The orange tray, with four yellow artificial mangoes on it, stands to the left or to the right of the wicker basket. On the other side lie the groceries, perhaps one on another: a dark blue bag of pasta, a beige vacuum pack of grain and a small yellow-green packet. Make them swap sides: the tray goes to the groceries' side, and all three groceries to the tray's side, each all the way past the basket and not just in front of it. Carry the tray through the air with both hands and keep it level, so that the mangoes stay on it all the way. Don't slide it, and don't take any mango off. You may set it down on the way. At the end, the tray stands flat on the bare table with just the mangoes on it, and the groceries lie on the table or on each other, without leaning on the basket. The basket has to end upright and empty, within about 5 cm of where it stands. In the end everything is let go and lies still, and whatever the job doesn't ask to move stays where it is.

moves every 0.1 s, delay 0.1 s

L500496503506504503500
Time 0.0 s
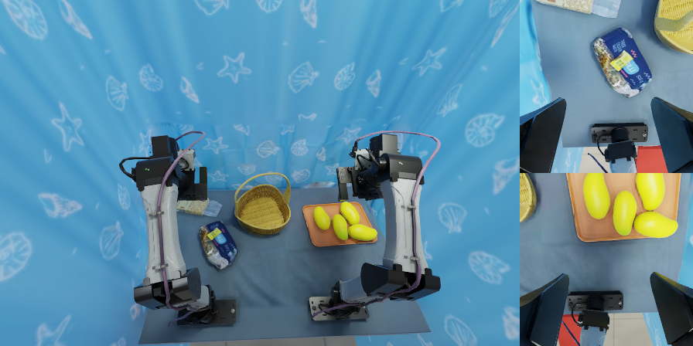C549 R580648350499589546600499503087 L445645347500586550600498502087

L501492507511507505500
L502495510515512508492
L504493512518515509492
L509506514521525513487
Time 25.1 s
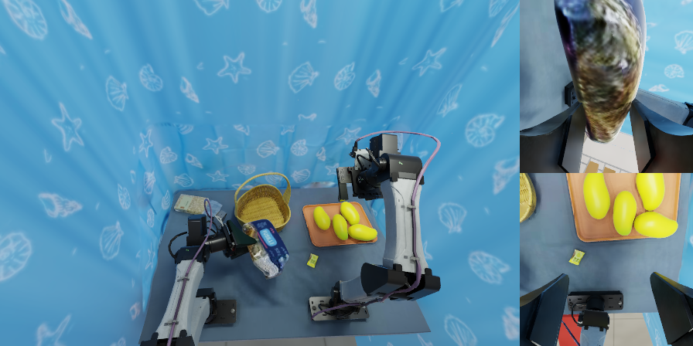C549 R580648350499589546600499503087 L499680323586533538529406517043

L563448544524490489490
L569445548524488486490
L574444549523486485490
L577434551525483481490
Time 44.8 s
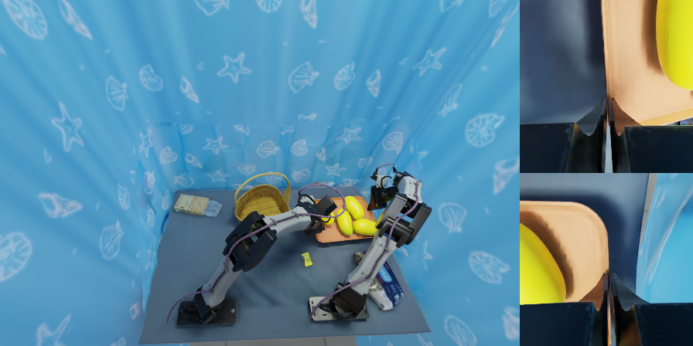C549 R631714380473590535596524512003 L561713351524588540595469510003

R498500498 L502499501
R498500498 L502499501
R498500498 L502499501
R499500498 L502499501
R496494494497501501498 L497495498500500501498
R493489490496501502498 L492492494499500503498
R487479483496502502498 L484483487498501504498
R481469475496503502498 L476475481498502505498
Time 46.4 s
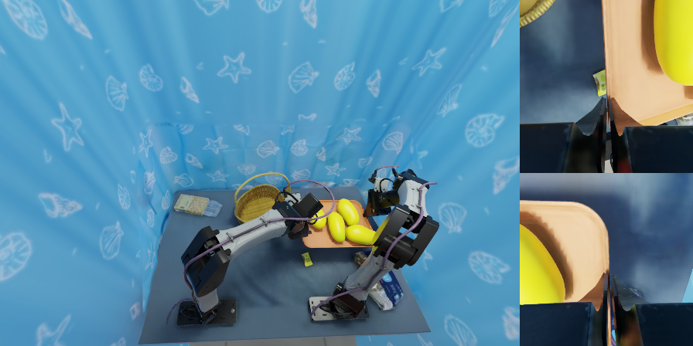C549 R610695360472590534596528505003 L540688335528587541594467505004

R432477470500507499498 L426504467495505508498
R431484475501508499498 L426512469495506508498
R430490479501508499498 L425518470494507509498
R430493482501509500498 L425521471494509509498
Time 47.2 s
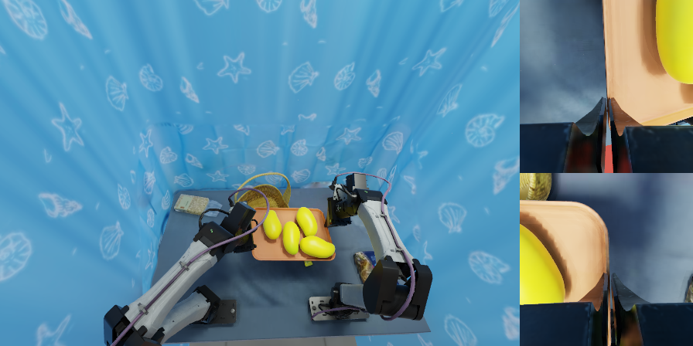C549 R564689345474591533596527502003 L492682322528585545595468502004

R430490487504513503498 L434521471489520507498
R430489489505512504498 L437521472488521505498
R429490491505511505498 L438523474487520504498
R428491493506510506497 L440522475487519502498
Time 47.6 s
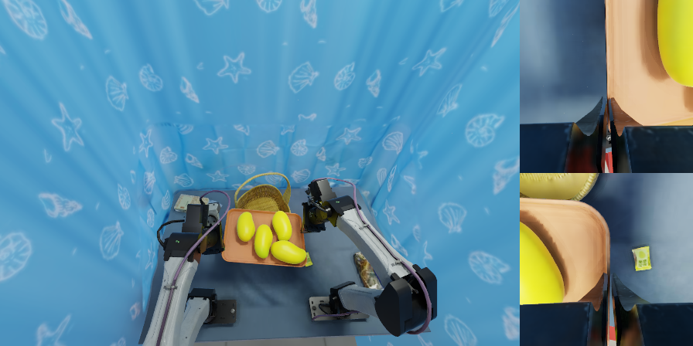C549 R540688339476591534597526498004 L467682322523584550597474498003

R426495496505509507497 L439524477487517501498
R424497499505507507497 L438525480487514499498
R425498503506505507497 L438529480487512497497
R425499504507504507497 L439530480488510496497
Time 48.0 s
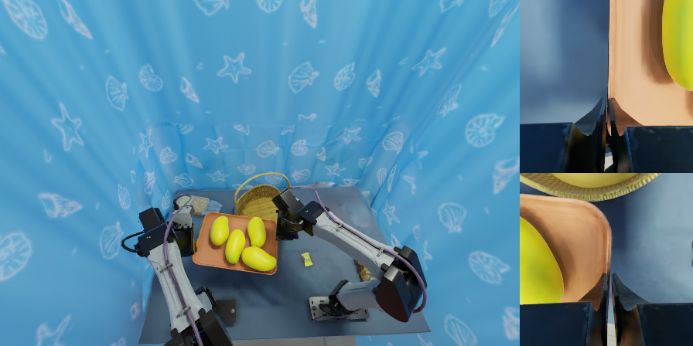C549 R516692334476592532596527494004 L442685321518586548598481496004

R427502505507503506497 L441534479489509495497
R427504506508502506497 L441535480490507494497
R429506509508501506497 L443538481491506494497
R431508510509501505497 L444540482492505493497
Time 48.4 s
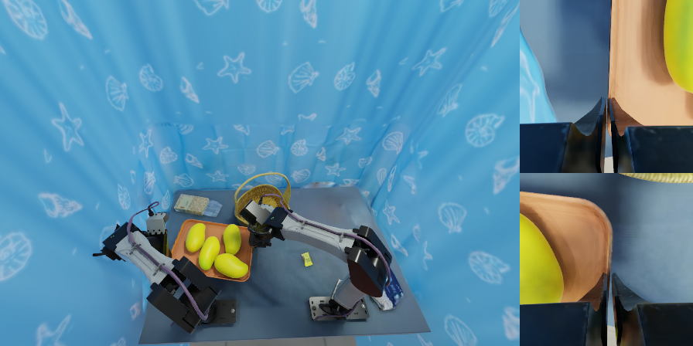C549 R493700330475592529596528494004 L419693317517588544598482498004

R438507511509500505497 L452541483492504492497
R444507511509500505497 L458540484493503492497
R455506513509499505497 L469541486494503492497
R461506513509499505497 L476543487494503492497
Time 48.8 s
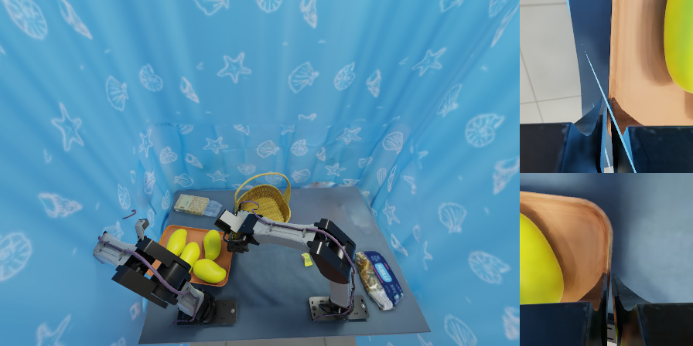C549 R474709328474592529596529495004 L400701315516589544598482499004

R476510513509499504497 L489545488494503491497
R486514512508500503497 L499546489493503491497
R495515511507500501497 L509545488493503490497
R502518509506500499497 L516547486493503488497
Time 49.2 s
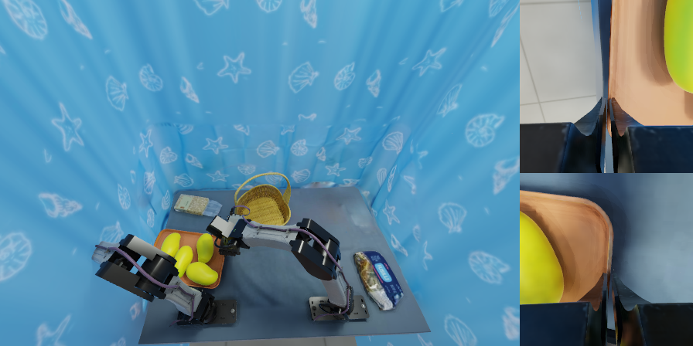C549 R467717329472591529595531496004 L393709315516589544598483500004

R508518506505500497497 L522546484492503486497
R511516505505500496497 L526542483491503484497
R510508505505500496497 L525534483492503485497
R510506505504500496497 L525529483492503486497
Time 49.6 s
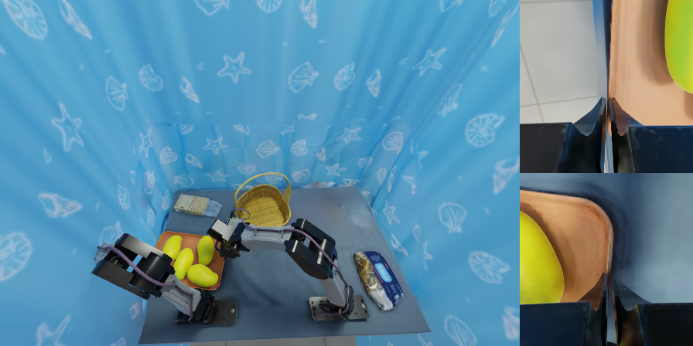C549 R467721329472591530595530497004 L393715315517589543598482500005

R510506505504500496497 L525527483492503486497
R510506506504500497497 L525526483492503486497
R510505506504500497497 L526526483492503486497
R510506505503500497497 L526526483492503486497
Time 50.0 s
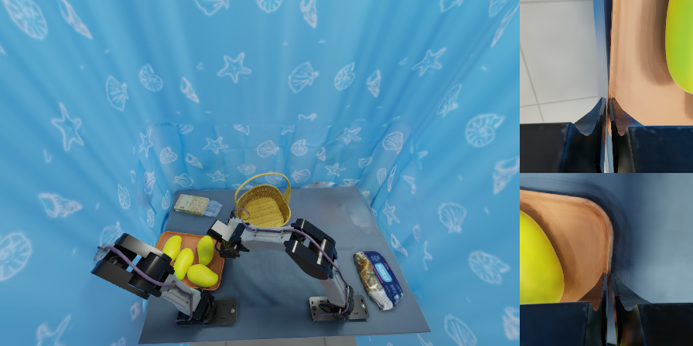C549 R467722329472591530595530497004 L393716315517589543598482499005

R510504505503500496497 L525523484492502486497
R510503505502500497497 L524516487493502487497
R508501505502501497497 L522508492495501489497
R506500503 L519501494497500491497
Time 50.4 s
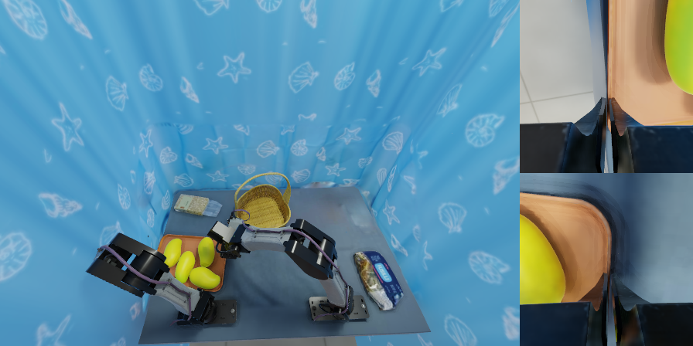C549 R468723329473591532596529499004 L394722312522590539597477499004

R505500501 L518499495498500492497
R505500502 L517499496498500492497
R505500502 L516499496498500492497
R505500501 L516499496498500493497
R505500501 L516499496498500493497
R504500501 L515499496498500493497
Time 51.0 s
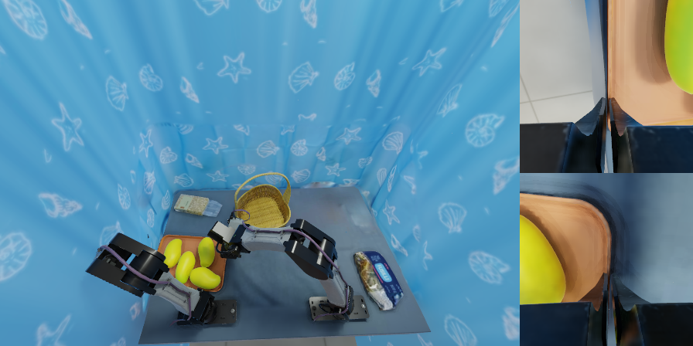C549 R468723329473591532596529499004 L395722312522590538597476498004

R502500500 L512499498499500494497
L509499500500500496498
L507499501501499497498
R498500499 L506499502501499497498
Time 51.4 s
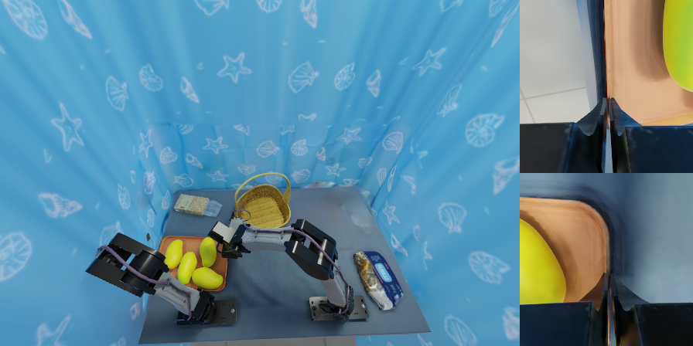C549 R470723330476591534596527499003 L397722310525590535596474498003

R498500499 L506499502501499497498
R498500499 L505499502
R498500499 L505499502
R498500499 L505499502
R498500499 L505499502
R498500499 L505499501
R498500499 L505499501
R497500499 L504499502
R496500498 L503499502
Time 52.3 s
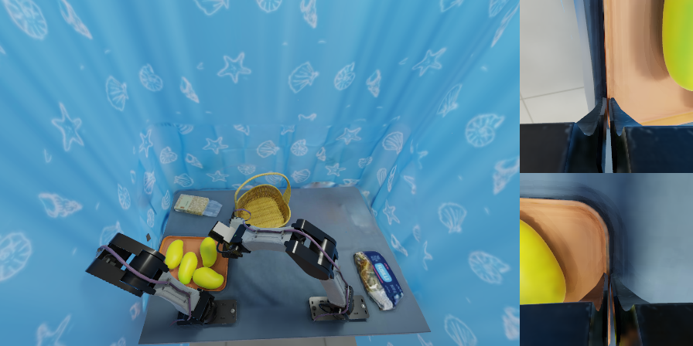C549 R470723330476591534597526498003 L397722310526590535596473498003

R495500498 L502499502
R495500498 L501499502
R495500499 L501499502
R495500499 L501499502
R495500499 L501499502
R495500499 L501499502
R495500499 L501499502
R495500499 L501499502
R495500499 L501499502
R495500499
R494500498
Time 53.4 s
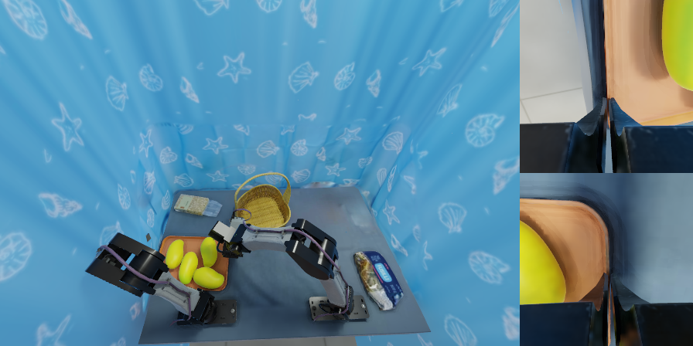C549 R471723330477591534597525498003 L398722310527589535596471499003

R494500498499499503498
R494500499499499503498
R494500499499499503498
R502496500499499503540 L497497499500500501540
R510492501499499503540 L495494499500500500540
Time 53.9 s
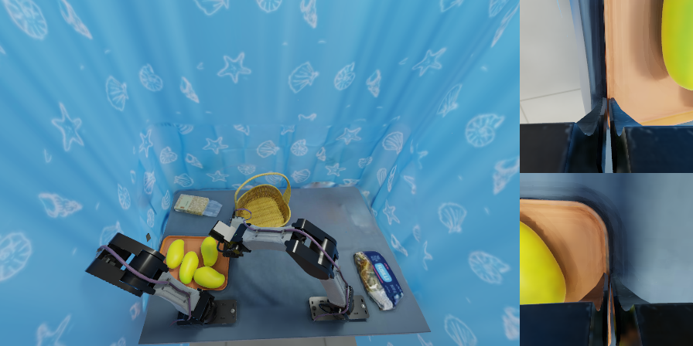C549 R471723330477591534597526498008 L399722311528589537595470500008

R509485501500500504534 L487488499500502505533
R506479503501502504507 L474486498500504514506
R496469507503503508500 L468479497500505521500
R491458509504503511500 L467473497501505525500
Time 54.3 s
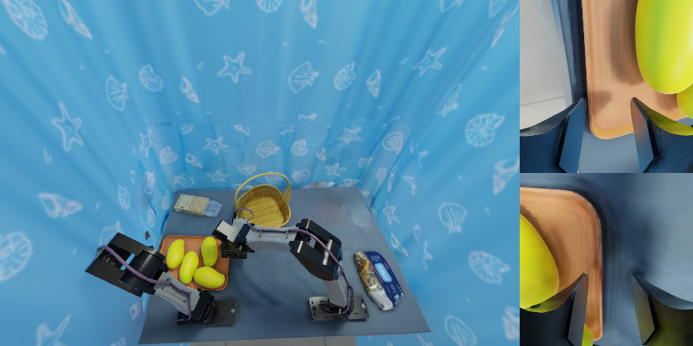C549 R474722329476592532597525502045 L402719313534585541592462503046

R493445509506504514500 L468458498502501529500
R493432510508505518500 L472448500503497531500
R516430510508508515500 L477447518505485525506
R538435510507510510500 L481450535507475517506
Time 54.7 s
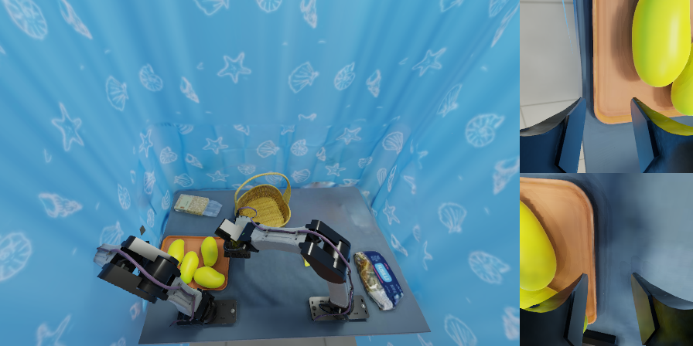C549 R478715327475591533596526502046 L399707315518586547597476506047

R566443510506513503500 L481458554510467511509
R583449510506515499500 L475462566513462511506
R592452509507516497500 L473464572517458514510
R595454508507515496500 L472465574519455516507
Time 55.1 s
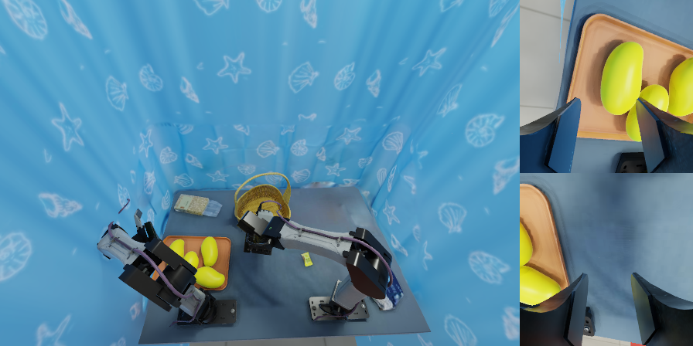C549 R501702327480592535597523493046 L405696330508583556590469532058

R593456508507514495500 L473469573519452517511
R592458508507513495500 L471469575520448517507
R591459508508511494500 L471470575521445518511
R590459507508509494500 L470467575523443518507
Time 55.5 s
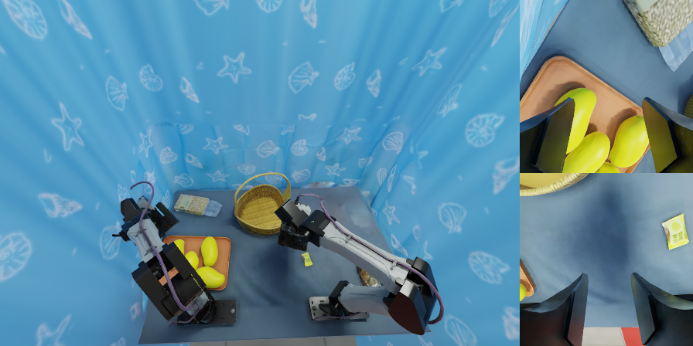C549 R533692328493592538597516479046 L413696349491580559570463561070

R588459508509508494500 L469465573523443519510
R585457510510506495500 L469466572523443520506
R584451514512506495500 L469470568520449520508
R585447519514506494500 L469464567520454522505
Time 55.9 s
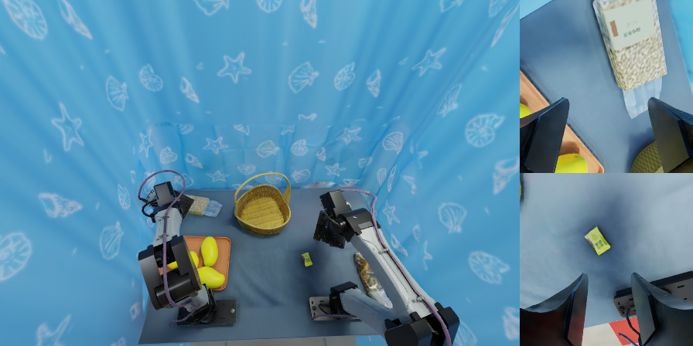C549 R565684328508593536593506463046 L421700367467579552541462583082

R580448520514506492500 L467463558519464523500
R575453520513505491500 L468469548516473522500
R561463519510504492500 L469486532509481520500
R553470518509504493500 L470499524504487518500
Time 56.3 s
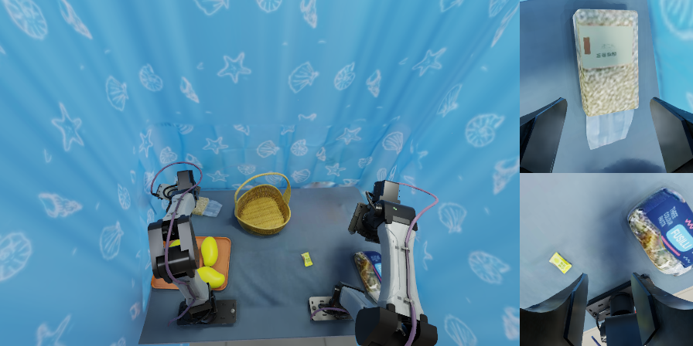C549 R592674330519592536587501450046 L422703379451576543520462590085

R541476517509504494500 L471499519503491518500
R535478517509505495500 L472494518503494518500
R523479517510504495500 L473480520507495518500
R516478518512503495500 L473473522509496519500
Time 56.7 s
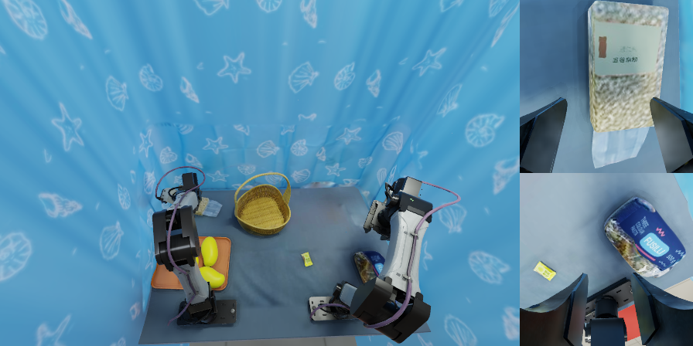C549 R604674330521593530585498447046 L422712379450579534515469594085

R510477517513502495500 L473469522509496519500
R509477517513503494500 L473469522509496519500
R510476517513504494500 L473469522509496519500
R510477517513504494500 L473469522510496519500
